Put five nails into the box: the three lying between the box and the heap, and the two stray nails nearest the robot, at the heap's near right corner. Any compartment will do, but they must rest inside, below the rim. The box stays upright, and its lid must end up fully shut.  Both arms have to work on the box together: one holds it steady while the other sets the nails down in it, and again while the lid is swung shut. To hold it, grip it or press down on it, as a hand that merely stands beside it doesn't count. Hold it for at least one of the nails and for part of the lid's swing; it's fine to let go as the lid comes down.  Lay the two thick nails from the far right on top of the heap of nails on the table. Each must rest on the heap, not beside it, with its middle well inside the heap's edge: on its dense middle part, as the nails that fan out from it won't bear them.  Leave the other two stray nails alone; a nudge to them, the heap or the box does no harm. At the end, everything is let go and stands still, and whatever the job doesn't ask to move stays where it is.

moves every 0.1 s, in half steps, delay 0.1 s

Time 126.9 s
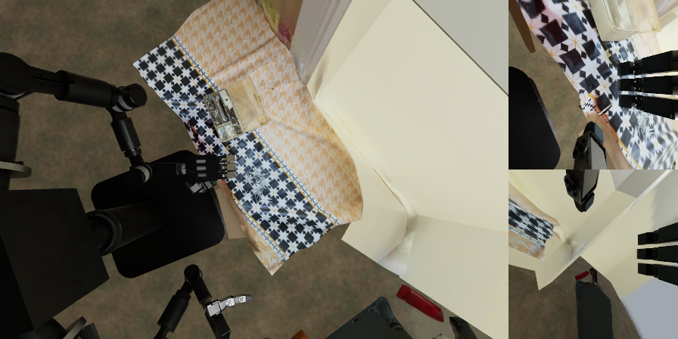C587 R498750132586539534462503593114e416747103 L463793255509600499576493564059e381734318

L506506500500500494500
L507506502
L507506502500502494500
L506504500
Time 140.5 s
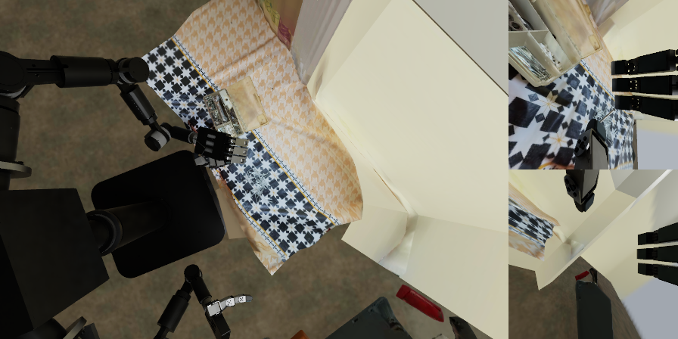C587 R498750132586539534462503593114e416747103 L481775274544590497586459531038e389721341

L500460564524540482500e509446564
L484476570528544489500e504444563
L472494578533542498500e500442564
L462510590535538504500e496442559
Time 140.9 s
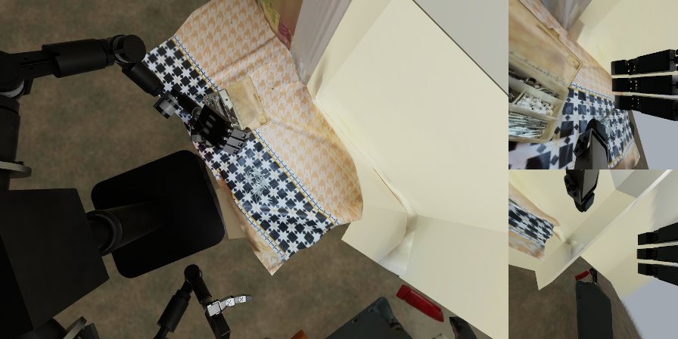C587 R498750132586539534462503593114e416747103 L478768290552585497585448490038e391708356

L451520599535536512500e492444555
L445530607536530516500e488448550
L440532611534524521500e486452544
L440530611531518523500e483456539
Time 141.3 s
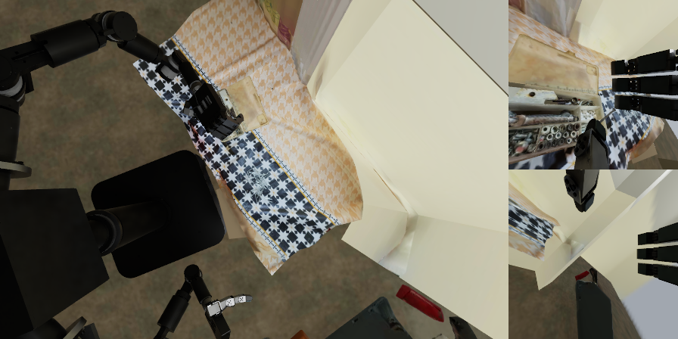C587 R498750132586539534462503593114e416747103 L468773309543590507585463461037e389698366

L445528604528514520500e482464531
L453522589524508519500e484472525
L463514564518504514500e487478519
L479508540509502508500e494488508
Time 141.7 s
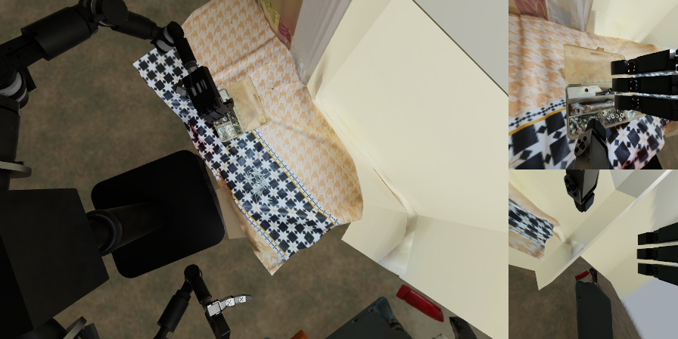C587 R498750132586539534462503593114e416747103 L456779330529593521585485449037e386691372

L492502515e500498500
hold
hold
hold
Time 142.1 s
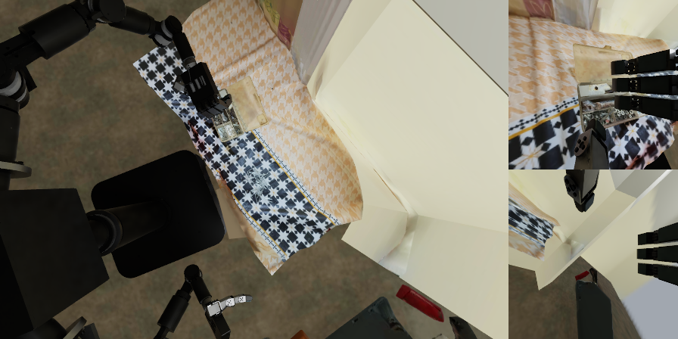C587 R498750132586539534462503593114e416747103 L455780333527593524585489448037e385690373

hold
L500510500
L500518500
L500518500500502500500
L502512499
L500510497
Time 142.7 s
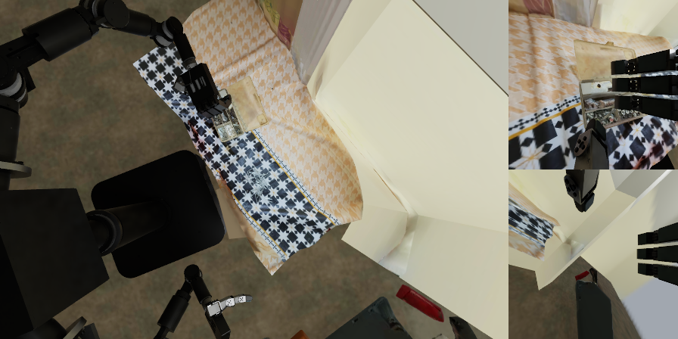C587 R498750132586539534462503593114e416747103 L454783334527593524584489447037e386693372

L500512500
L500506500500500500527
L499500498500500500527
L500498500500500500507
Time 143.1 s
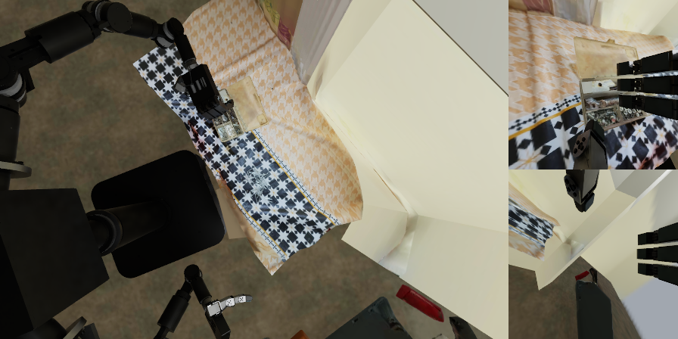C587 R498750132586539534462503593114e416747103 L455784334528593524584489447061e386694371

hold
L500478500
L500458500
L501468502
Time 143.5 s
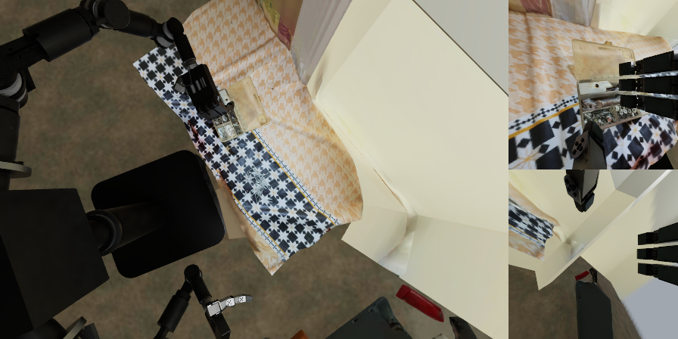C587 R498750132586539534462503593114e416747103 L455781333528593524584489447064e386692372

L501484502
L500494500
hold
hold
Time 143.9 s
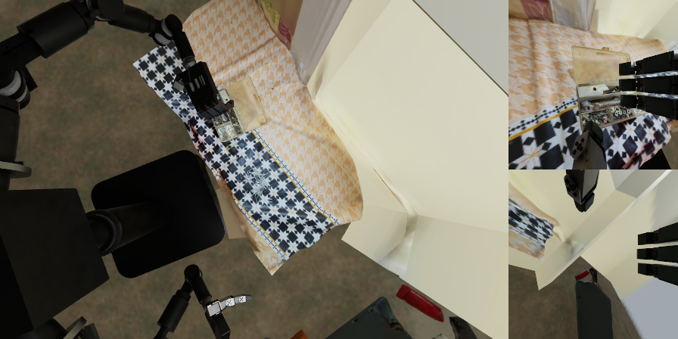C587 R498750132586539534462503593114e416747103 L455778333528593524584488447064e385688374

hold
L500494500500500500526
L500486500500500500526
L501482502500500500532
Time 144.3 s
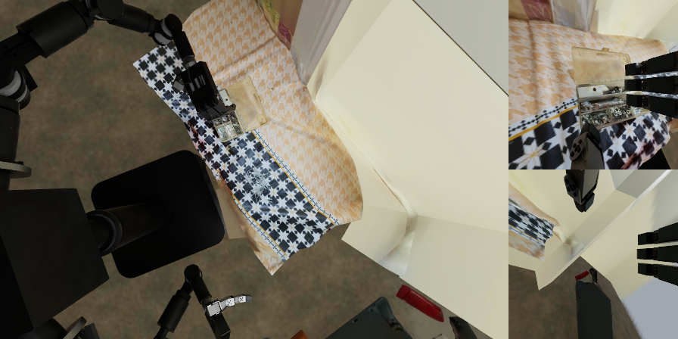C587 R498750132586539534462503593114e416747103 L455777333528593524584488447087e384687375

L501482502500500500524
L500490500500500500506
hold
hold
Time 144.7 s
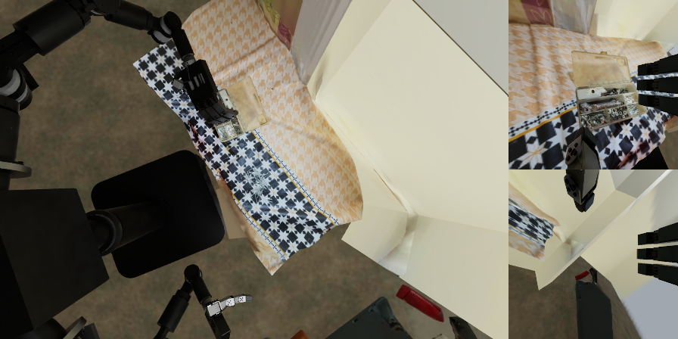C587 R498750132586539534462503593114e416747103 L455774333528593523584488447114e384685376

hold
L503498492497500497500e502502499
L515492466491498492500e505510493
L527486434482496486500e509520486
L536480407476494481500e514530480
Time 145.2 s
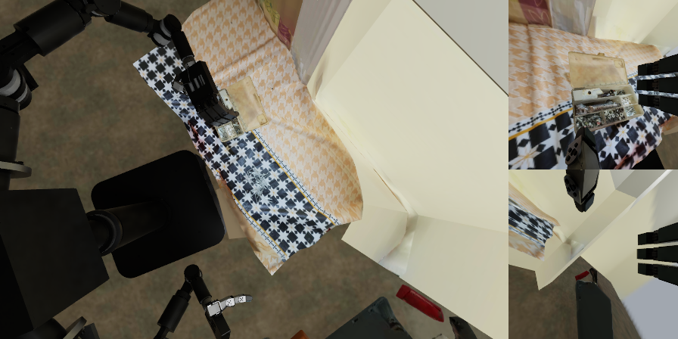C587 R498750132586539534462503593114e416747103 L458772327533592519584480449114e385688374

L542474394469488480500e514538474
L543472388464482481500e513544470
L538474389464476484500e512548465
L536478399464470489500e509552462
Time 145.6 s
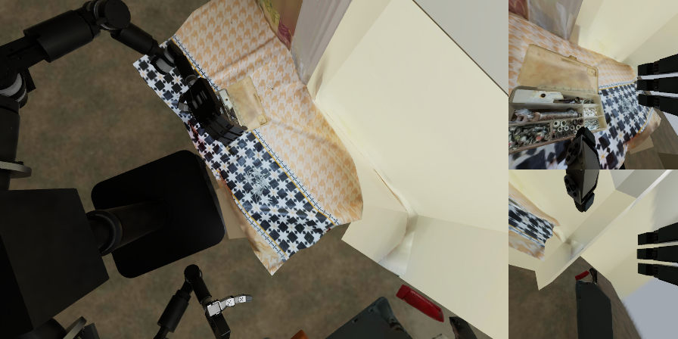C587 R498750132586539534462503593114e416747103 L466767306546589503584458465114e387695369

L530488413465466494500e505554461
L520500426470464500500e501554459
L508516437474464507500e497552460
L500526449478466511500e495548461
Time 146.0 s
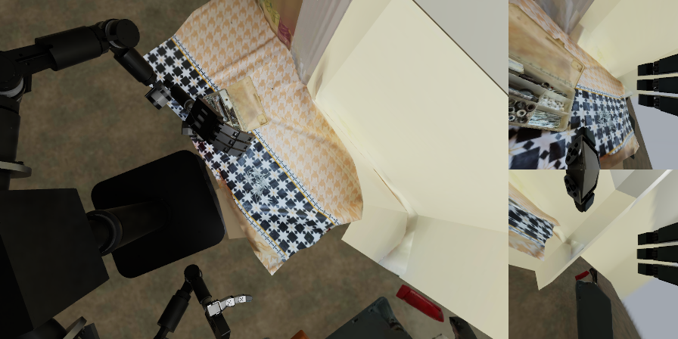C587 R498750132586539534462503593114e416747103 L473765289551586496586449498114e388706361

L490532458482470516500e494542466
L487534467488476516500e492534473
L487530477492484512500e494526478
L490518485497490508500e497514487
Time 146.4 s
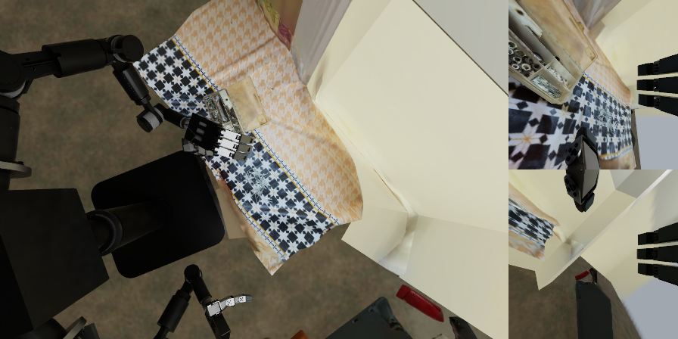C587 R498750132586539534462503593114e416747103 L471771280543590496589459522114e387714354

L496506493e499506496
hold
hold
hold
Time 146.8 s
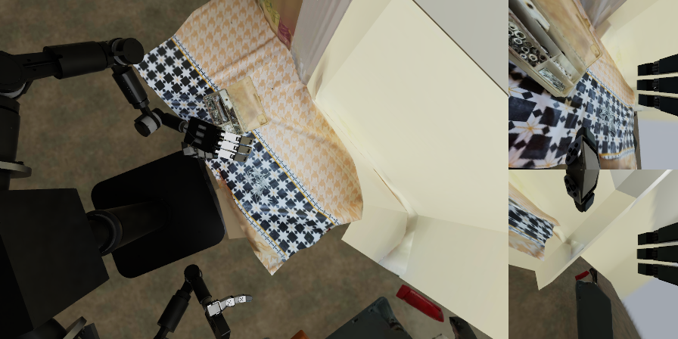C587 R498750132586539534462503593114e416747103 L471772279541591496589461525114e387716352

hold
L509498498499498498500e502504493
L534490494497488497500e509510476
L566480490496476495500e519516454
L587472484493466498500e526522432
L596472479491456502500e528524411
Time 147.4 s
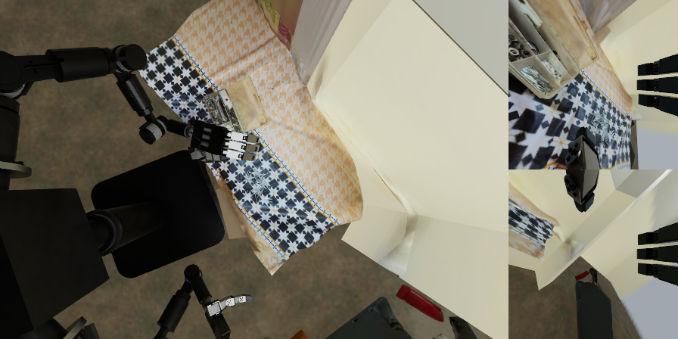C587 R498750132586539534462503593114e416747103 L481769278543590500584460537114e389718345

L590482472488452511500e531522393
L570496462484450522500e529516381
L544512448482452531500e522508371
L513528424479458543500e517498368
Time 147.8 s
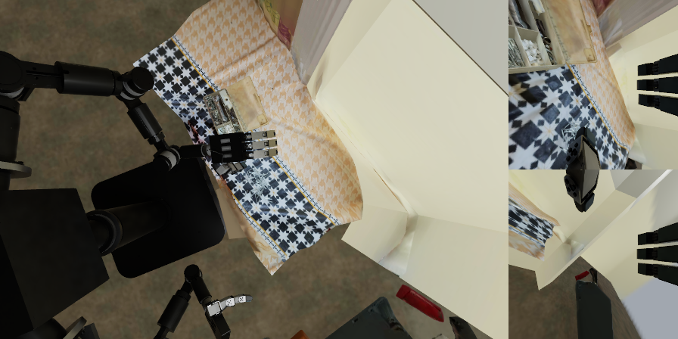C587 R498750132586539534462503593114e416747103 L498767272531595507567472569114e395722322

L481540405478466551500e510488369
L454546384477476555500e504480374
L430542369477486555500e497474385
L419532366478494554500e494470399
